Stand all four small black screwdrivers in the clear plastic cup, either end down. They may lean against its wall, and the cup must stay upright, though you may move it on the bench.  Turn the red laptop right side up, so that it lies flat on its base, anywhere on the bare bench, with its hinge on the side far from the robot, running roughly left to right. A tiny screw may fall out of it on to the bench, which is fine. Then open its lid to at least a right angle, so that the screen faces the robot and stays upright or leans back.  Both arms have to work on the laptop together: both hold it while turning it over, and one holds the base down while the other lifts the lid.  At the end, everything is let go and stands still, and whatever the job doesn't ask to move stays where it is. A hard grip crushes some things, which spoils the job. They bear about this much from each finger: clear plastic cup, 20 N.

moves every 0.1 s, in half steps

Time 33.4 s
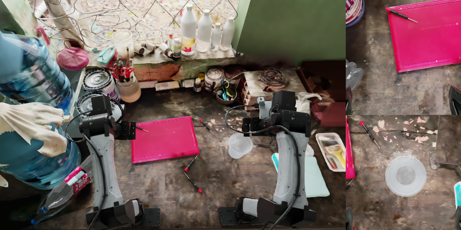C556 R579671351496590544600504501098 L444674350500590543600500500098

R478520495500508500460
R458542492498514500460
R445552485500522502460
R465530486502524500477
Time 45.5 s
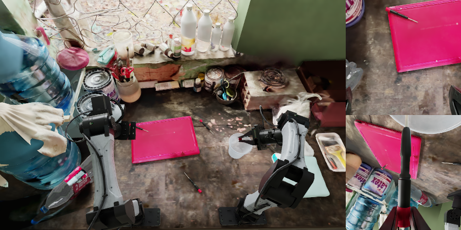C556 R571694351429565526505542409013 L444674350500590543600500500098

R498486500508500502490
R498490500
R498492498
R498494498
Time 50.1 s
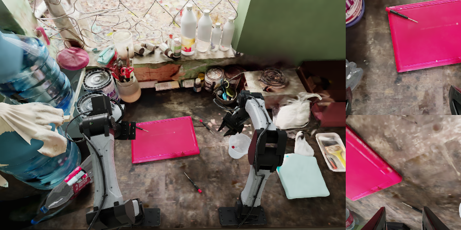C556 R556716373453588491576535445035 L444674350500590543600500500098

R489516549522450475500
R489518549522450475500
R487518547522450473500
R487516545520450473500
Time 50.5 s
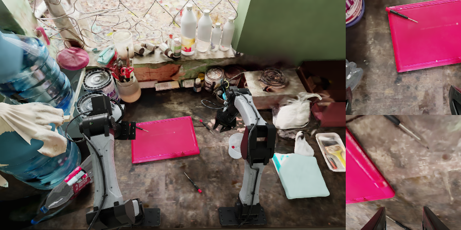C556 R552721380467594488591528468035 L444674350500590543600500500098

R487514547520450475500
R489516545520450475500
R489516545520450475500
R487516545518450473500
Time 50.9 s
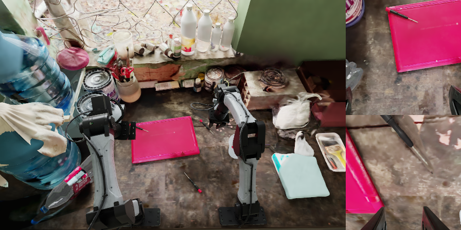C556 R548725386481598490598518493035 L444674350500590543600500500098

R487514549520450473500
R489516549518450473500
R489514549518450473500
R489514551518450473500
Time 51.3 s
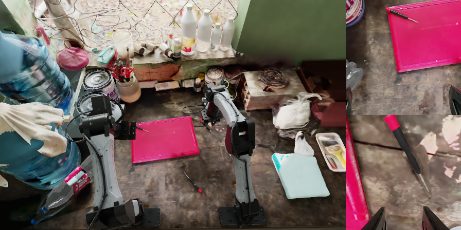C556 R544730393495600494598506517035 L444674350500590543600500500098

R489514549518448473500
R489512547518452475500
R491510544515456477500
R495504542513462481500
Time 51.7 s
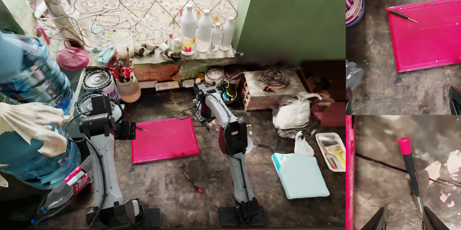C556 R541734397507600500592494539035 L444674350500590543600500500098

R500498532511474487500
R500496528511478489500
R498494528511480491500
R494498528509478490500
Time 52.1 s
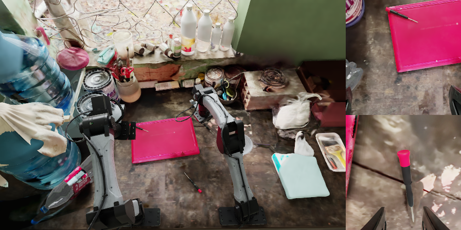C556 R540735400512599504587488547035 L444674350500590543600500500098

R492500528509478490500
R494500528509478490500
R494496526509480490500
R497492522508486492500
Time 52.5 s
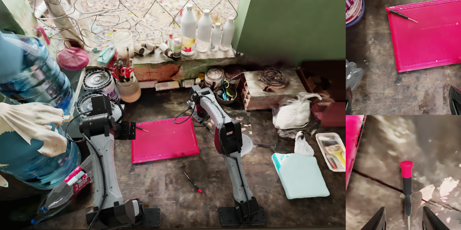C556 R539737402516599506582483554035 L444674350500590543600500500098

R499490518508490494500
R501490516506492496500
R503490512504494498500
R501490510504494498500
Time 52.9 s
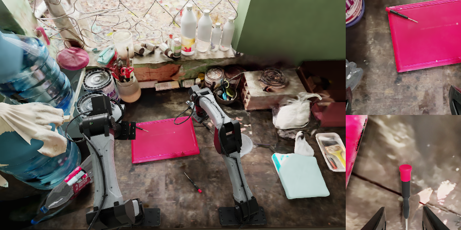C556 R539737403517598508581482555035 L444674350500590543600500500098

R501490510504496500500
R501492510
R500492508
R502496506
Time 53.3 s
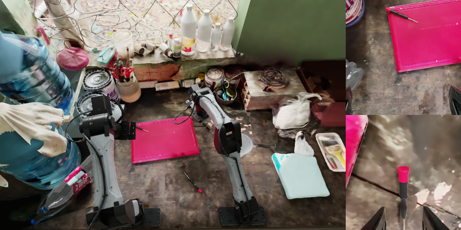C556 R538736404517598510580481557035 L444674350500590543600500500098

hold
hold
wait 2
R506522504500498500500
R510544507
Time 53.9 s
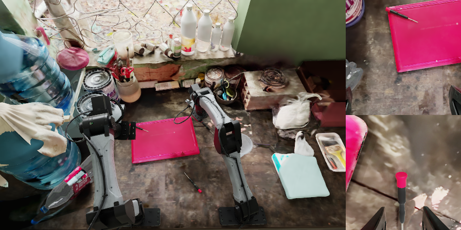C556 R538737406515598513580480557035 L444674350500590543600500500098

R512560495494498498500
R517564483490498495500
R517556485492500498500
R519552483490502497500
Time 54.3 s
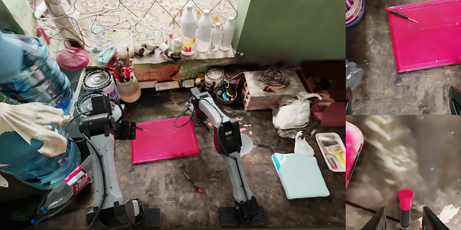C556 R538744407515598514579479558035 L444674350500590543600500500098

R519542479490502497500
R519540477492502498500
R520534475492502498500
R520530475490502497500
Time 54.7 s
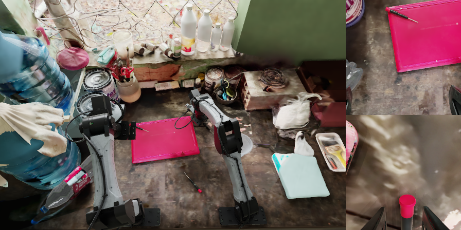C556 R538746407515598515579479558035 L444674350500590543600500500098

R520530475490502497465
R519530477490502497465
R519526477490502495487
R519526477488502495488
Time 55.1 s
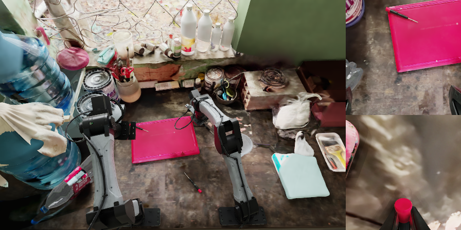C556 R538747407515598515579479558013 L444674350500590543600500500098

R519526477488502495488
R519524477490502495490
R519522479490502495490
R519522479488502495490
R517496481490502495490
R515470485490502495490
R513444491494502498490
R510424503502502502490
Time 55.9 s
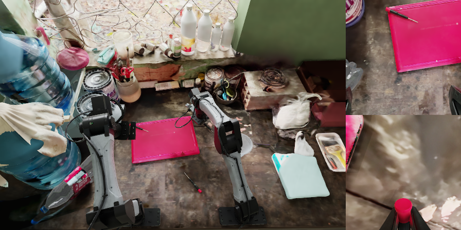C556 R539742405517598511578480559013 L444674350500590543600500500098

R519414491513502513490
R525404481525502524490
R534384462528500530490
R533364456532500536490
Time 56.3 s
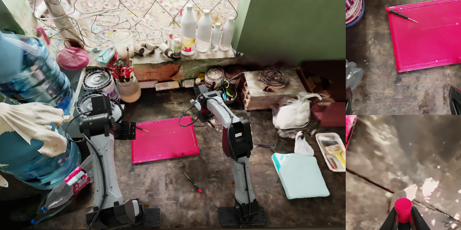C556 R544730403509597523581479555007 L444674350500590543600500500098

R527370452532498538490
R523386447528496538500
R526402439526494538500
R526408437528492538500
